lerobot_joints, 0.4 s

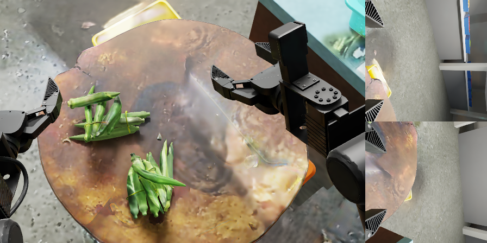R joints -4 -15 2 -133 -20 71 3, 532 -175 300, 81 27 -52, 31 -95 -1, 90. L joints -1 10 -1 -118 8 41 -7, 580 214 294, 94 -17 -29, -18 -98 0, 108. Camera 148 11 957, 39 -9 -92, -21 -98 0
{"right_j1.pos": -3.7, "right_j2.pos": -15.3, "right_j3.pos": 1.7, "right_j4.pos": -133.1, "right_j5.pos": -19.7, "right_j6.pos": 71.0, "right_j7.pos": 2.9, "right_grip.pos": 83, "left_j1.pos": -0.6, "left_j2.pos": 10.0, "left_j3.pos": -0.7, "left_j4.pos": -118.4, "left_j5.pos": 8.1, "left_j6.pos": 41.2, "left_j7.pos": -6.6, "left_grip.pos": 100}

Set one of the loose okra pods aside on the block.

{"right_j1.pos": -11.0, "right_j2.pos": -17.1, "right_j3.pos": 3.8, "right_j4.pos": -136.6, "right_j5.pos": -29.9, "right_j6.pos": 87.6, "right_j7.pos": -1.4, "right_grip.pos": 83, "left_j1.pos": -0.6, "left_j2.pos": 10.0, "left_j3.pos": -0.7, "left_j4.pos": -118.4, "left_j5.pos": 8.1, "left_j6.pos": 41.2, "left_j7.pos": -6.6, "left_grip.pos": 100}
